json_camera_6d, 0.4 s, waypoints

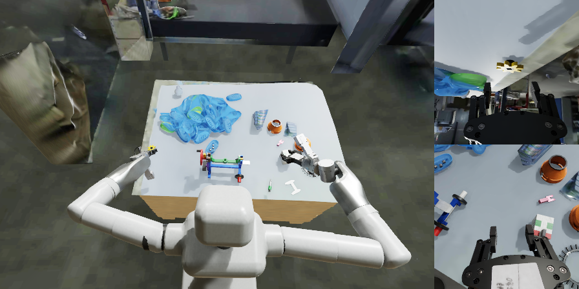R 351 48 1148, -36 -25 90, 88 -40 25, 40. L -399 42 1344, -8 -18 98, -97 24 -3, 57. Camera 1243, 1 -51 -86
{"right": {"position": [0.351, 0.048, 1.148], "rotation": [-0.301, -0.882, -0.363, 0.882, -0.402, 0.246], "gripper": 0.040}, "left": {"position": [-0.399, 0.042, 1.344], "rotation": [0.227, 0.955, 0.192, -0.971, 0.237, -0.031], "gripper": 0.057}}

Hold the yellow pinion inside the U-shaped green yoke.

{"right": {"position": [0.351, 0.048, 1.148], "rotation": [-0.301, -0.881, -0.364, 0.881, -0.403, 0.247], "gripper": 0.040}, "left": {"position": [-0.399, 0.040, 1.354], "rotation": [0.093, 0.964, 0.249, -0.990, 0.117, -0.080], "gripper": 0.057}}
